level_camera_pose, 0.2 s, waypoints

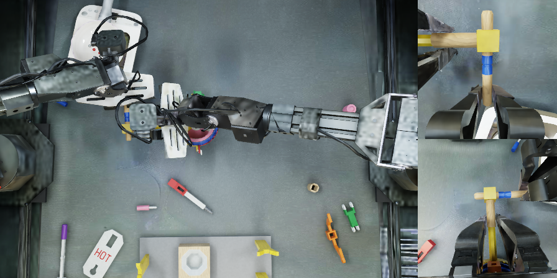R -134 785 78, -71 70 -5, -8 -1 100, 13. L -182 778 133, -1 100 1, -100 -1 -8, 10. Camera 849, 0 100 7, 100 0 0
R467696269429570495492499600013 L455694283499600501400499492010

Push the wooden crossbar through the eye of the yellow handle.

R466696269429570495492499600003 L455694281499600501400499493000
